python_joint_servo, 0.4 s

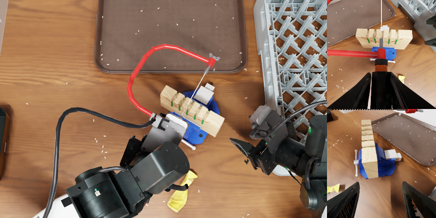R joints 3 53 18 -6 -38 -29, 248 -140 129, 57 63 -52, 74 -67 1, 60. L joints -60 62 46 -35 -22 -23, 206 31 190, 62 -30 -72, -47 -88 -4, 24. Camera 27 29 897, 34 1 -94, 0 -100 -1
right.servo_j([0.055, 0.926, 0.316, -0.112, -0.661, -0.498])
right.gripper.move(0.060)
left.servo_j([-1.049, 1.083, 0.799, -0.618, -0.378, -0.395])
left.gripper.move(0.024)

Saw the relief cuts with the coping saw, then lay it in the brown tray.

right.servo_j([0.058, 1.090, 0.386, -0.101, -0.791, -0.629])
left.servo_j([-1.257, 0.970, 0.714, -0.591, -0.494, -0.496])
left.gripper.move(0.000)
